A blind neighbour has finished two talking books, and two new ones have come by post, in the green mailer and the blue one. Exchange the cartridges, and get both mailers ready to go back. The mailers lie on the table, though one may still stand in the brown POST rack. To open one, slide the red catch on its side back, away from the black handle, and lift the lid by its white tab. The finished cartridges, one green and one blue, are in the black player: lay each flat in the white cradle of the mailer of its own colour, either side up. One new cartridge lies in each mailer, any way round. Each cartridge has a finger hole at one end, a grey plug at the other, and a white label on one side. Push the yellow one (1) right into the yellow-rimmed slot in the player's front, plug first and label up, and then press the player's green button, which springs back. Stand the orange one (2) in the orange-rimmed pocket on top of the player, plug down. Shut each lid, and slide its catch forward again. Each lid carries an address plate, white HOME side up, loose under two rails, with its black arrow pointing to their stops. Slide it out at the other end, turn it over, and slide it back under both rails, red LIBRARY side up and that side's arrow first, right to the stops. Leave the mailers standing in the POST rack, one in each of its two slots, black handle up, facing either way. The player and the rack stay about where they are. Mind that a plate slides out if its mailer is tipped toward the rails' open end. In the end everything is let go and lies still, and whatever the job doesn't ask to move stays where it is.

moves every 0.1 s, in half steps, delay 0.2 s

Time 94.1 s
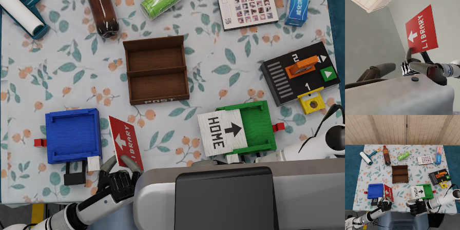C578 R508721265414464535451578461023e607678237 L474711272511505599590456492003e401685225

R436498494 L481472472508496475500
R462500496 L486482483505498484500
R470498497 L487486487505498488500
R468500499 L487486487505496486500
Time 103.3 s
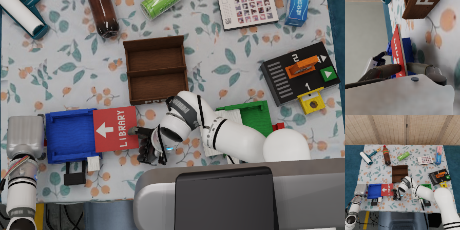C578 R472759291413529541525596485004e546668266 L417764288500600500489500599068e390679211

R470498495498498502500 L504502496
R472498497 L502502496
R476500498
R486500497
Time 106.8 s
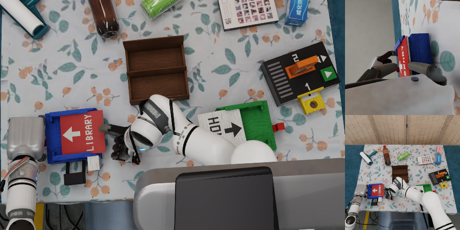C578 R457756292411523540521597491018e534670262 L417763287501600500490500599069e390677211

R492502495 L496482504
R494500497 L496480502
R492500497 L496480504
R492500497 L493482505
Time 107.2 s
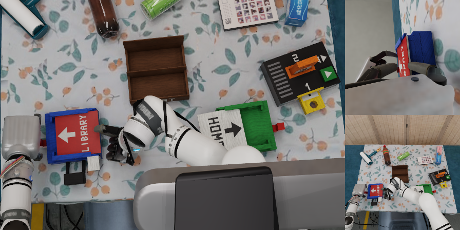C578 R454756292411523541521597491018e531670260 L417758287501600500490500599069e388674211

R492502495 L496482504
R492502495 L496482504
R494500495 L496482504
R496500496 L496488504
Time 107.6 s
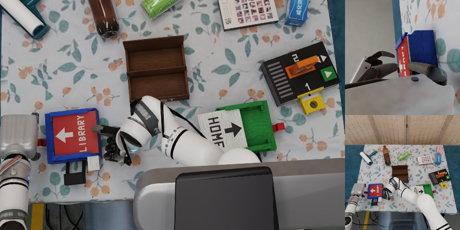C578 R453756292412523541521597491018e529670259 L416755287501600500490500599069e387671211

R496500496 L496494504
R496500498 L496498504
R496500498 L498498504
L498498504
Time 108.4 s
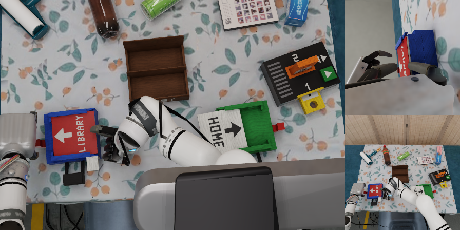C578 R452756292412523541521597491018e528670259 L416753288500600500489500599069e387669211

hold
R516500502 L511494495489492491460
R530500503 L523488492480482482460
R545490508 L531480493478478480474
R549478511502502498500 L529482493476478480491
R550482505502508498500 L529482493476478478500
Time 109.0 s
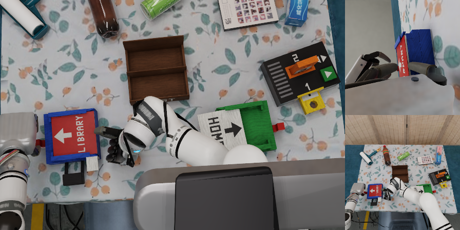C578 R456756291412523540521597490018e533670261 L418752286509599491481511598030e387665216

R552492499500512498500 L529482493476478478500
R547500492500514498500 L529482491476478478500
R543502494500516498500 L529482493476478478500
R539502490498514500500 L529484493476478478500
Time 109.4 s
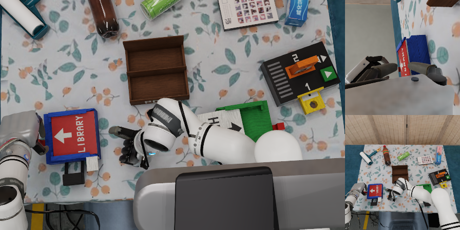C578 R466753290416525549521597488018e545667266 L425748284529592474468535588024e390655225

R543504492498516500500 L529484495476478478500
R543504492500516498500 L529482493476478478500
R541504490500516498500 L531482495476476478500
R539502492500516498500 L531484495476476478500
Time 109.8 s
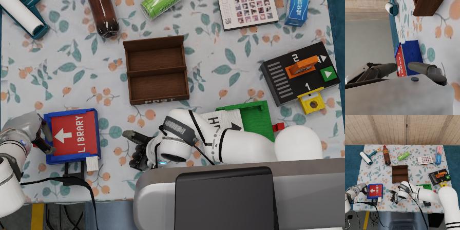C578 R473754288422526557520597484018e552666267 L429746282545582465463553576024e392649230

R541504492498516498500 L529484493476476478500
R541504490498516498500 L527484493476476478500
R541504490498516498500 L527484493476476478500
R539504490500516500500 L531484491474476477500
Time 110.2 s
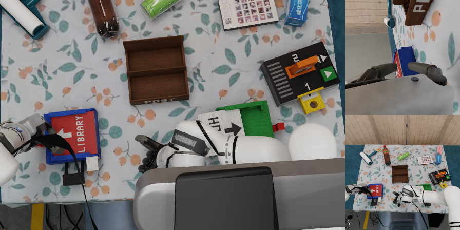C578 R481755286431528566519596479018e557665268 L435742280563567461461571559024e394646233

R541504492500516498500 L531486489474476477500
R541504490498514498500 L531486491474476477500
R541504490498516498500 L529486489474478477500
R543506490498518498500 L529486491476478478500
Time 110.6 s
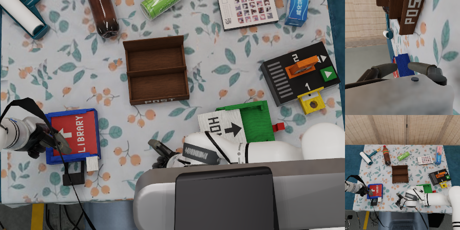C578 R490755283441530575517595475018e563665267 L441739278581546463466587535024e396649236

R541504490498516498500 L529486489474476477500
R543504490498516498500 L529486489474476477500
R543504490498516498500 L531486489474478477500
R543504490498516498500 L529486489474478477500
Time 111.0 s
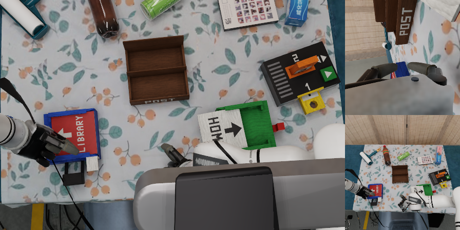C578 R497756280450532581514595472018e567666267 L446736277591529470476596517024e397653237

R543504490500518498500 L529486489474478477500
R541506490498518498500 L529488489474478477500
R541506488498516498500 L529488487474478477500
R543504490498516498500 L527486487474478477500
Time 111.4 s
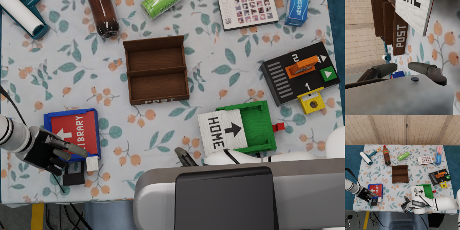C578 R505757278462534586511594468018e572667265 L452733275598509482490599496024e399659239

R541504488498516498500 L527486489474478477500
R543504490498518498500 L529486489474476477500
R541504490498516498500 L527488487474476477500
R543504490498518496500 L527488487474478477500
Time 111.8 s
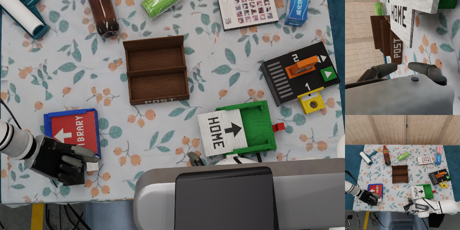C578 R513758275473536590508593465018e577669264 L458730273600491498508597478024e400665239

R539504490498516498500 L525488488476480480500
R525502494500508498500 L517492494485488487500
R522502496500508498500 L515492493487488487500
R522502496500510500500 L517490494483484486500
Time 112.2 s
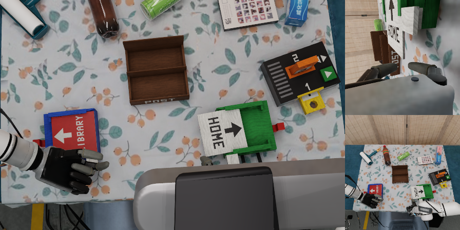C578 R520758273484537591505593463018e581670262 L463727271596478515526590465024e399671236

R523504494498508500500 L517492490483486486500
R514502497e504494500 L511496493491494491500
R508500501 L511496495493494493500
L513494495491492491500
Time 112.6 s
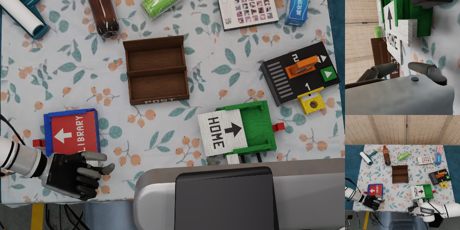C578 R523759272489538592503592462018e583671261 L466725270592472526537584459024e399674233

L513494493489490489500
L513496493487490491500
L511496495491492491500
L506498499496496496500
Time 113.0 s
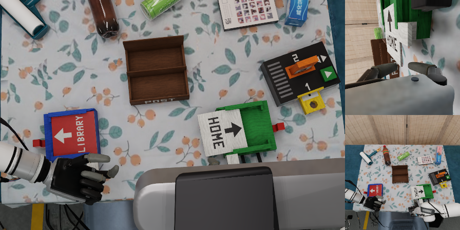C578 R524759272490538592503592462018e583670261 L468724269589469534544578456024e398677230

hold
hold
hold
hold
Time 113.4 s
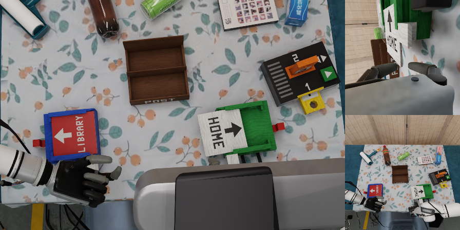C578 R524759272489538592503592462018e583670261 L469724268587467537548576455024e398678229

R496504518
R495506536
R497506548
R497506548
R497504528500504500478
R499500510502504500478
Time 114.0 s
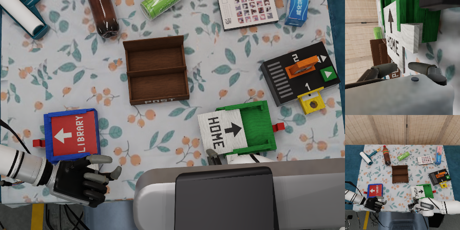C578 R523760279488538592504592462018e583669262 L469724268587467537548576455024e398678229

hold
hold
hold
hold
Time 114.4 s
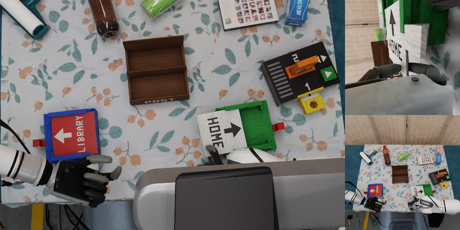C578 R523760281490537592503593463004e582668262 L469724268587467537548576455024e398678229

R500502500498500504500
R498502500497500508500
R474500496497502508500
R453500491
R437498488
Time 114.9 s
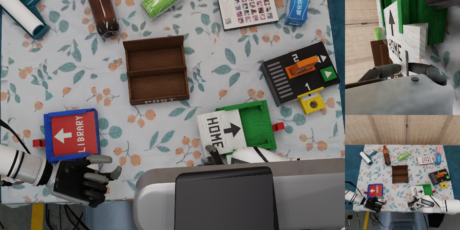C578 R522760281489538592501593462004e582669262 L469724268587467537548576455024e398678229

R439496488
R462492494
R484490498
R496464500501504508500e520494496
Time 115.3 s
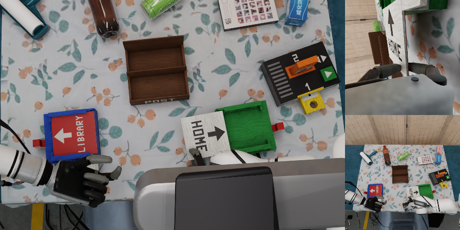C578 R511760279488538592499592461005e575671264 L469724268587467537548576455023e398678229

R496438498502506516500
R502444498506508527500
R508460497505510535500
R511468493505512537500
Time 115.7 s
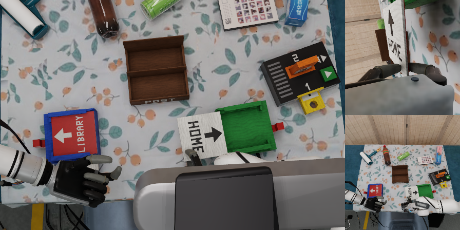C578 R510750278487535593488592463005e582670261 L469724268587467537548576455023e398678229

R509468493504512539500
R507468493504512539500
R511468493504512539500
R511470491504512539500
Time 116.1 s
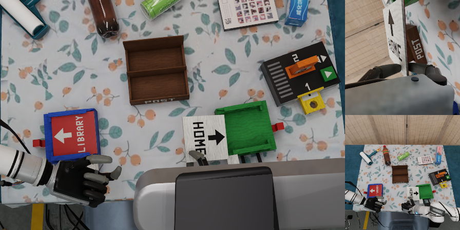C578 R511745277485530594464587467005e597672250 L469724268587467537548576455023e398678229

R513470491502514538500
R509470493502512538500
R509470493502512538500
R513472493503514536500
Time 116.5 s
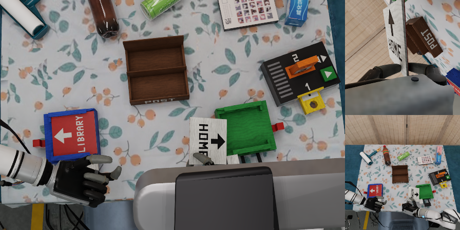C578 R513738275485522596439575473005e610674234 L469724268587467537548576455023e398678229

R515472493503514536500
R513472493502512538500
R515472495502512538500
R515472495502510538500
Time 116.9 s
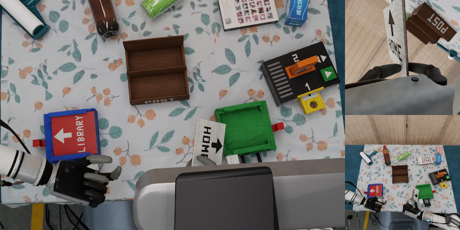C578 R514732273488516598419556481005e615671225 L469724268587467537548576455023e398678229

R515472493502508538500
R513474493502508538500
R513472495500508538500
R516474498500506538500
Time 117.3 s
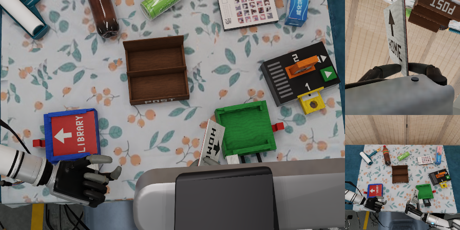C578 R517726272491512599406531487005e615672225 L469724268587467537548576455023e398678229

R518476498500504538500
R520478498500504540500
R520476498500504540500
R520478498500502540500
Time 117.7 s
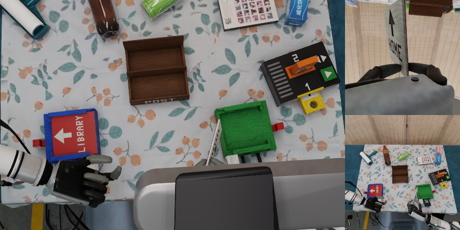C578 R520721271492511599400504491005e613678223 L469724268587467537548576455023e398678229

R520478500498502540500
R518482500499502532500 L529504507
R514484499502502526500 L557508513
R514486499500502524500 L573508515
